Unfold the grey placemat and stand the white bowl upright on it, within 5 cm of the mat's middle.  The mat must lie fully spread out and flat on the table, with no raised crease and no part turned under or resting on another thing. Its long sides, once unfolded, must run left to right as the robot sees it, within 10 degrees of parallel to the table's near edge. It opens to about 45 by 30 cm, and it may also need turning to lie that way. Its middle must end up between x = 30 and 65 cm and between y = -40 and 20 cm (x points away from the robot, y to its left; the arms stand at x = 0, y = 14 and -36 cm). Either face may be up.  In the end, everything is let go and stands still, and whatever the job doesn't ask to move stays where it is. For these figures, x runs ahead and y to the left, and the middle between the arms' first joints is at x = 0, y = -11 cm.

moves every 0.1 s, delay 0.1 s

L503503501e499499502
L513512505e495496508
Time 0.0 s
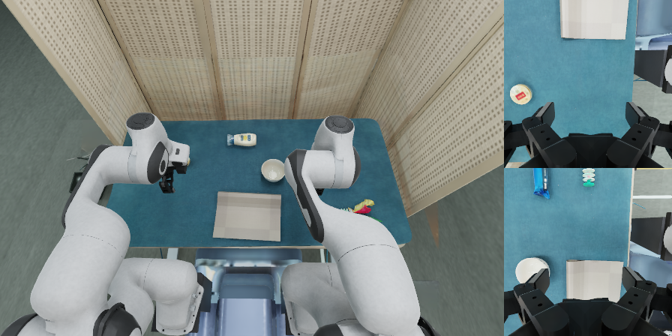C560 R551712356500600503498503400085e548631235 L427713359499600501496501400085e423631240

L528524509501499501500e490493517
L543537510501499502500e486489526
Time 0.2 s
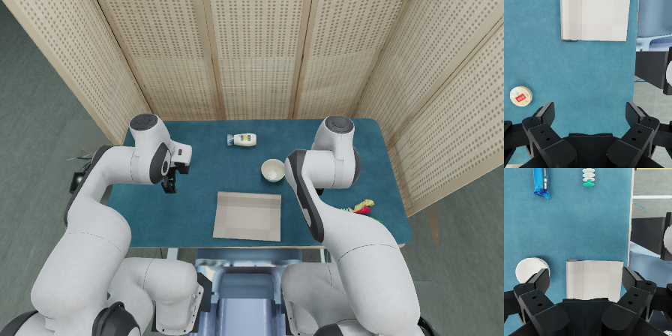C560 R551712356500600503498503400085e548631235 L431716360499600502496501400085e422630241

L552544506502500502500e486489532
L560550499502500502500e489489537
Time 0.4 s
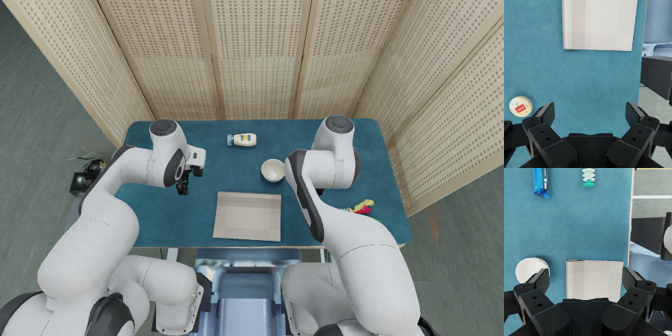C560 R551712356500600503498503400085e548631235 L441724362497600502496502400085e419628247

L565554490503500501500e495489540
L567556479e501491542
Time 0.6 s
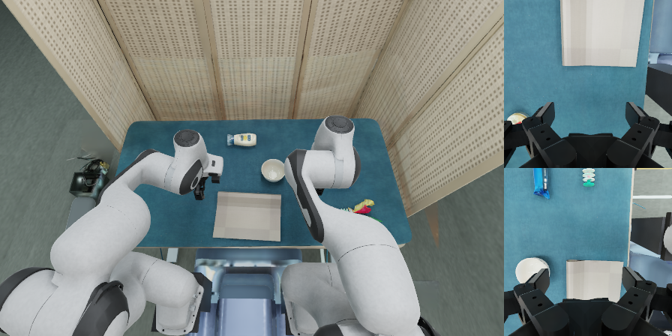C560 R551712356500600503498503400085e548631235 L454735360496600504496504400085e417626255

L564554469503500499500e507493540
L558550461e512495536
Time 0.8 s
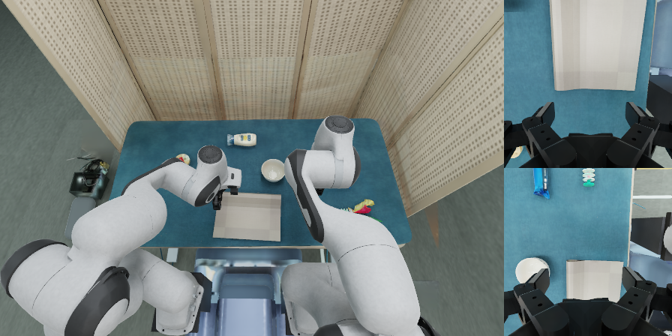C560 R551712356500600503498503400085e548631235 L471749353496600505495505400085e419623266

L550546455502501498500e516497531
L539540455501501498500e519499526
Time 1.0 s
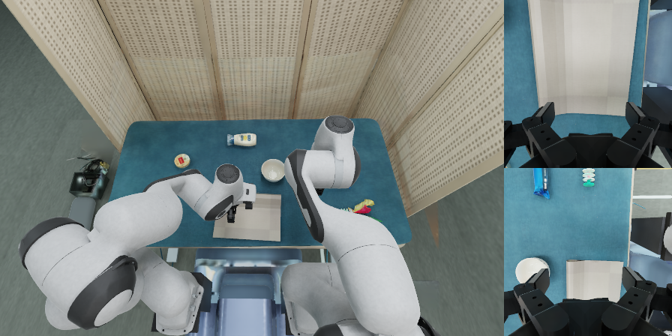C560 R551712356500600503498503400085e548631235 L482759343497600507494506400085e423623272

L528531459501501497500e518500519
L518522468e514500512
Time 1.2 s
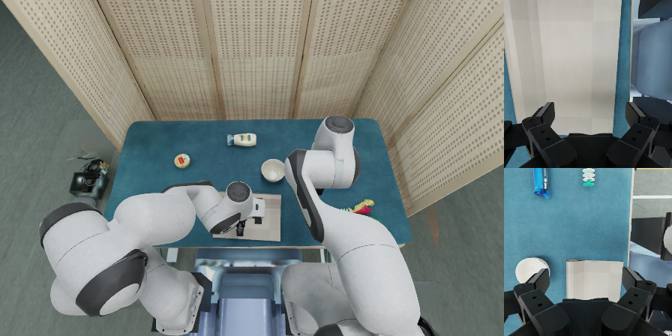C560 R551712356500600503498503400085e548631235 L487765335499600507494507400085e425623276

L510512482e509500507
L503505495e504500504
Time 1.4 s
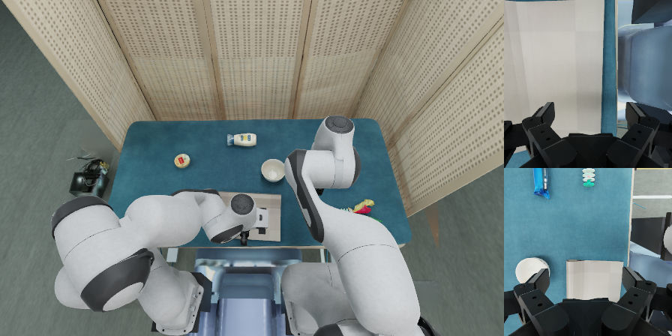C560 R551712356500600503498503400085e548631235 L491769328500600507493507400085e428623278

hold
hold
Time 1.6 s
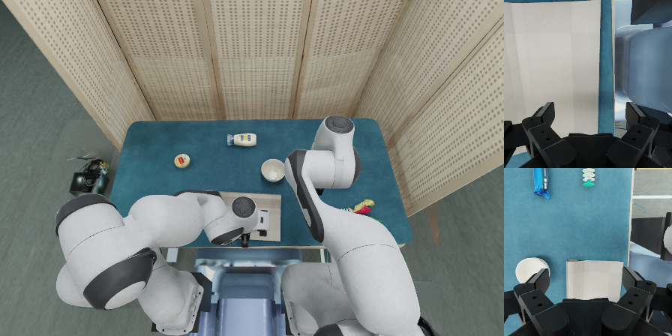C560 R551712356500600503498503400085e548631235 L491769329500600507494507400085e429623279

hold
hold
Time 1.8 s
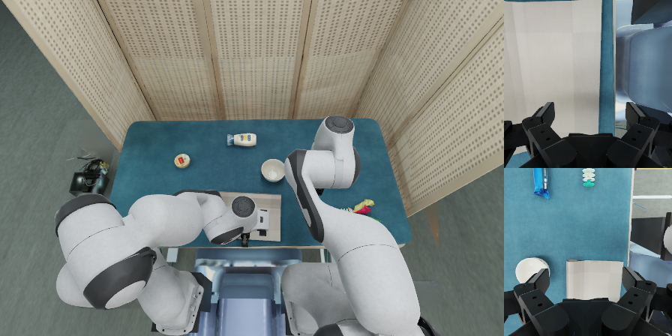C560 R551712356500600503498503400085e548631235 L491769329500600507494507400085e429623279

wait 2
L499511499499500499460
L499520498499500499460
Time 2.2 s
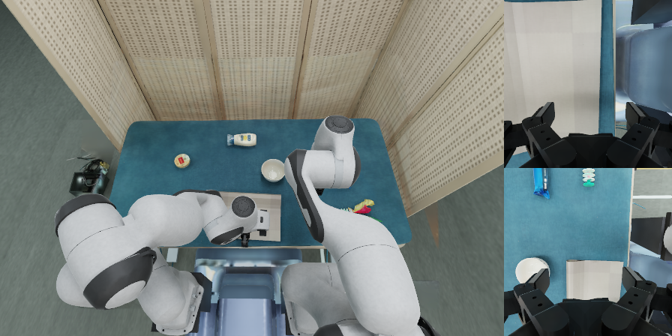C560 R551712356500600503498503400085e548631235 L491770329500600507494507400080e430623280

L498524497499500499460
L499517499500501500460
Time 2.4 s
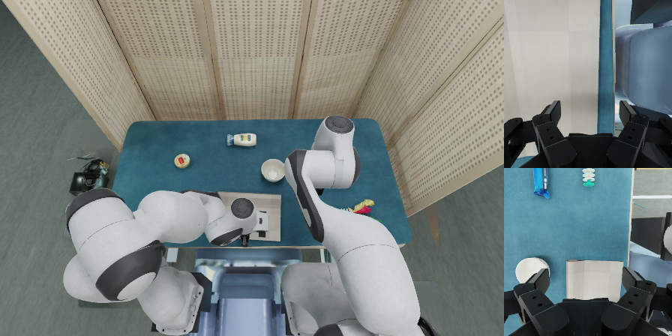C560 R551712356500600503498503400085e548631235 L490775328501600506494506400065e433623283

L499506501501500500470
L499506501500500500479
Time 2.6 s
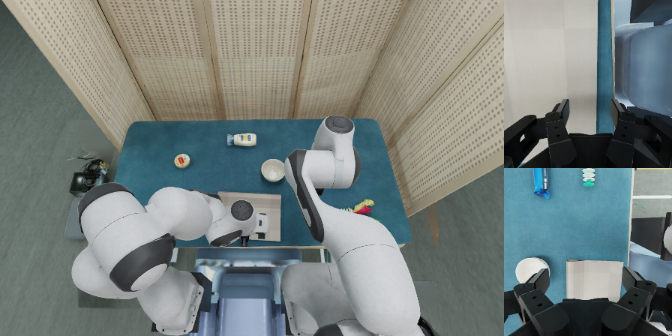C560 R551712356500600503498503400085e548631235 L490778328501600506493506400045e437624285

L500508500500500500490
L500510500
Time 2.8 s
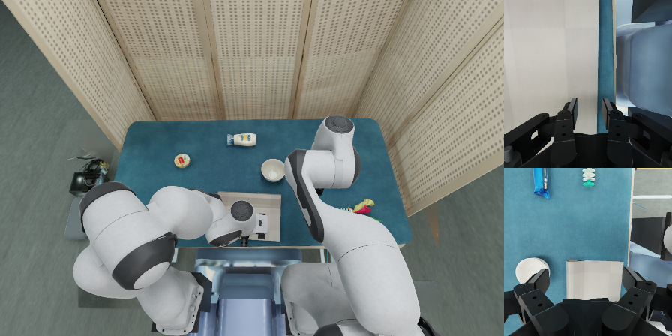C560 R551712356500600503498503400085e548631235 L490779328501600506493506400030e438624287

L501508501
L500507501
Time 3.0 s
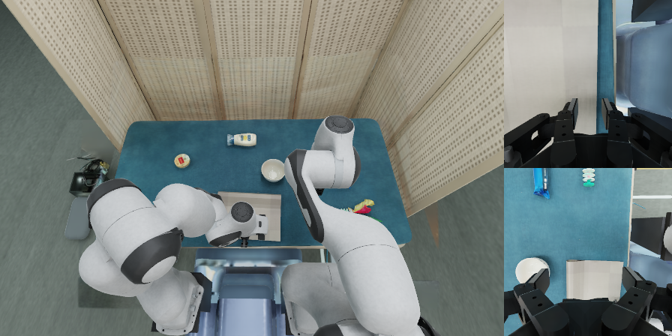C560 R551712356500600503498503400085e548631235 L490781328501600506493506400030e440625289

L500507500
L500507501
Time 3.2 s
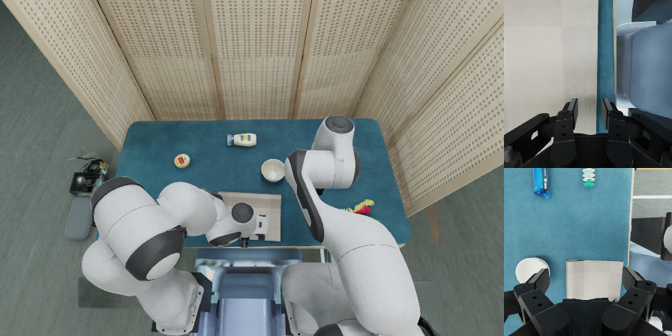C560 R551712356500600503498503400085e548631235 L490782328501600506493506400030e441626290

L500504501
hold
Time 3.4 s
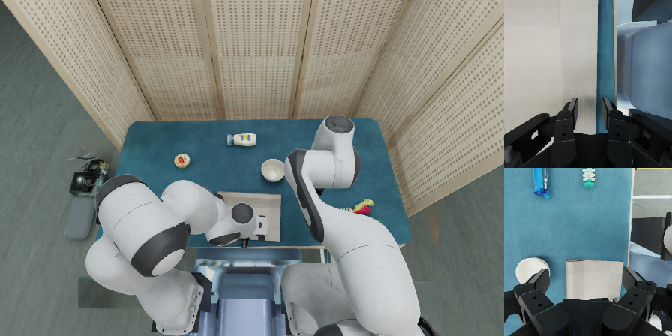C560 R551712356500600503498503400085e548631235 L490783328501600506493506400030e443626291

hold
hold
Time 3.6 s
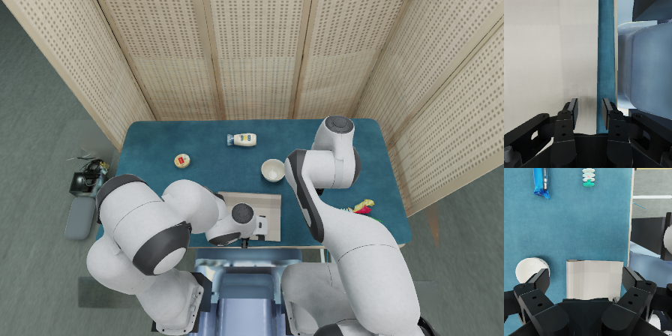C560 R551712356500600503498503400085e548631235 L490783328501600506493506400030e443626292

L500502500
L500505500
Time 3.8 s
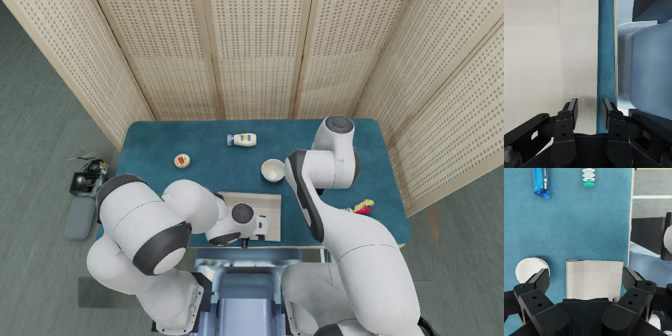C560 R551712356500600503498503400085e548631235 L490784328501600507493507400030e443626292

L500507500
L500506501
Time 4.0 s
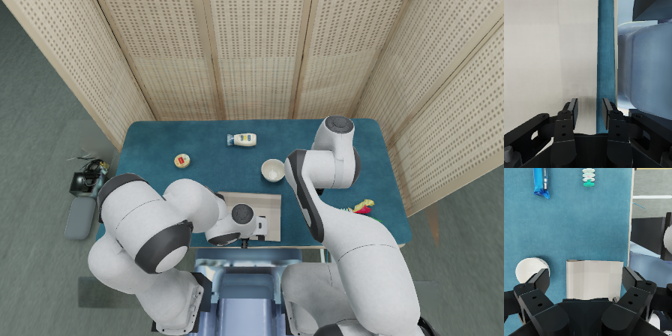C560 R551712356500600503498503400085e548631235 L490785328501600507493507400030e444627293

L501505501
L501505500
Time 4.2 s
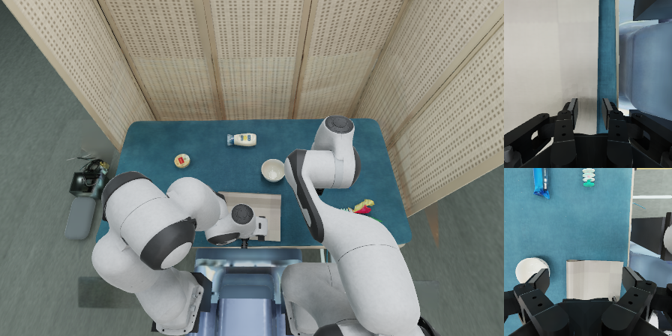C560 R551712356500600503498503400085e548631235 L490786328501600506493507400030e445627294

L501506499
L500505500
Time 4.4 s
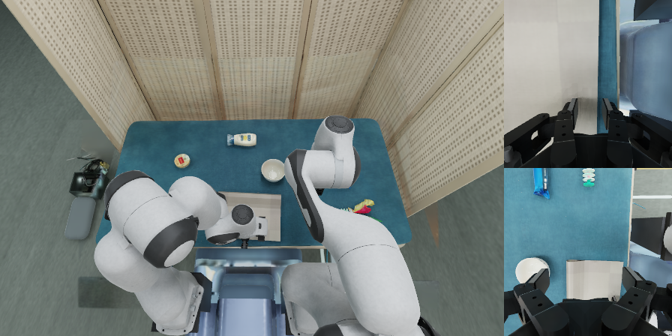C560 R551712356500600503498503400085e548631235 L490787328501600506493507400030e446628295

L500504500
L500505500
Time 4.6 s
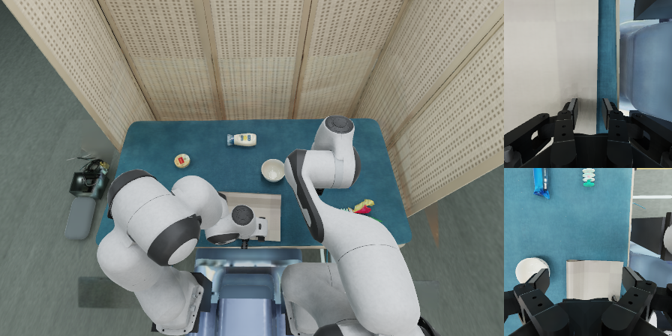C560 R551712356500600503498503400085e548631235 L490788328501600506493507400030e447628296

L501506500
L501506500
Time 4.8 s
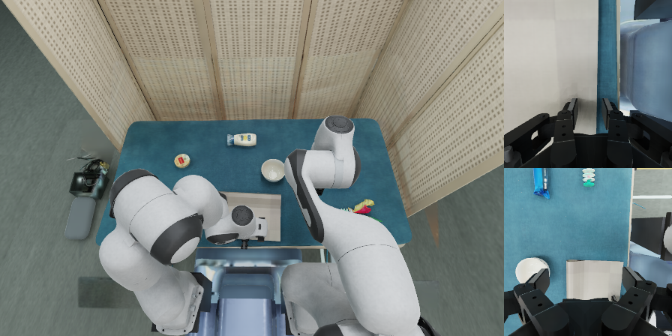C560 R551712356500600503498503400085e548631235 L490789328501600507493507400030e448629297

L500500500
L500500500
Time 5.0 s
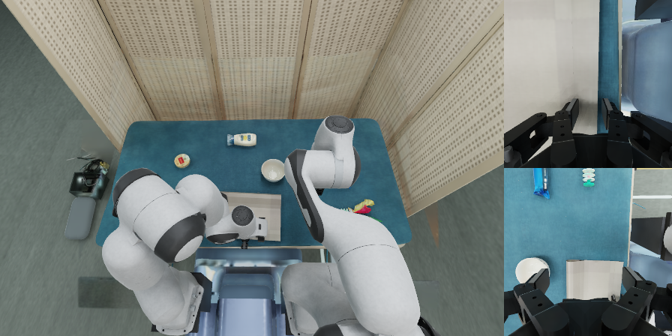C560 R551712356500600503498503400085e548631235 L490789328501600507493507400030e449629297

hold
hold
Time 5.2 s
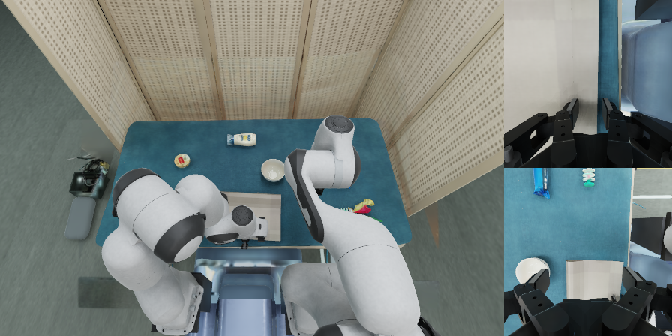C560 R551712356500600503498503400085e548631235 L490789328501600507494507400030e449629297

L499501500500500500470
L499500500500500500470
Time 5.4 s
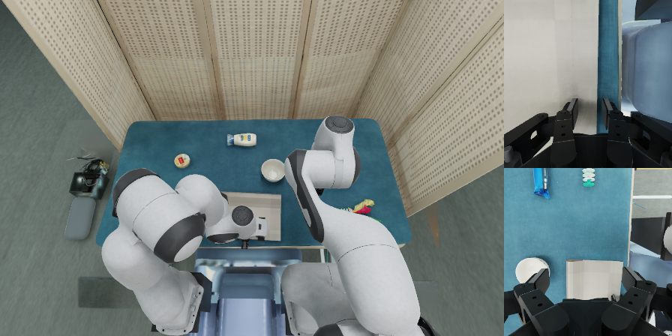C560 R551712356500600503498503400085e548631235 L490789328501600507494507400028e449629297

L499500499500500500474
L498501498499500501484
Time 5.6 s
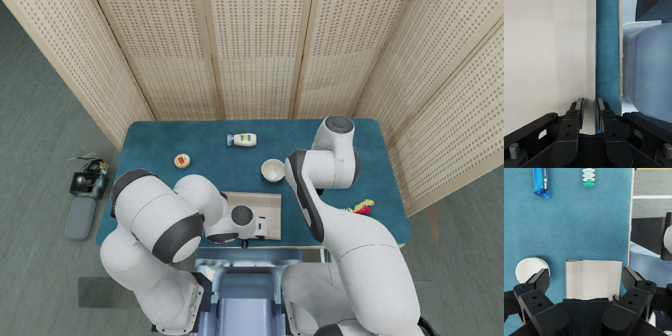C560 R551712356500600503498503400085e548631235 L490788328501600507494507400011e448629297

L499501499499500501489
L499501499500500501489
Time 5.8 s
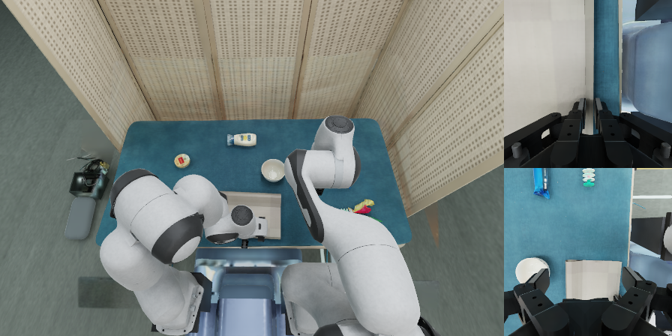C560 R551712356500600503498503400085e548631235 L490788328501600507494507400011e448629297

L499501499500500500489
hold
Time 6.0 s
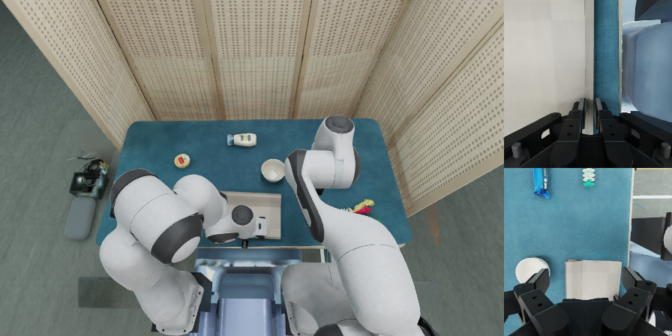C560 R551712356500600503498503400085e548631235 L490788328501600507494507400011e448629297

hold
hold
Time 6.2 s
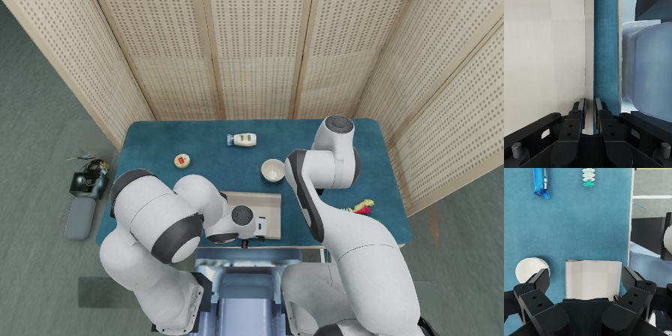C560 R551712356500600503498503400085e548631235 L490788328501600507494507400011e448629297

hold
hold
